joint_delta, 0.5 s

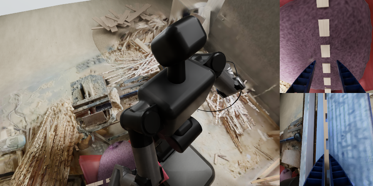R joints 36 -29 -42 -75 75 -72 39, 102 -500 38, 68 25 -69, -27 -78 -56, 9. L joints 41 27 6 -82 -133 -42 62, -59 426 -157, 0 -2 -100, -89 46 -1, 49. Camera -149 340 1017, 39 -35 -85, -67 -74 0

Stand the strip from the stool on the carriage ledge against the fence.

R499483533525472521479511 L500500500500500500500499
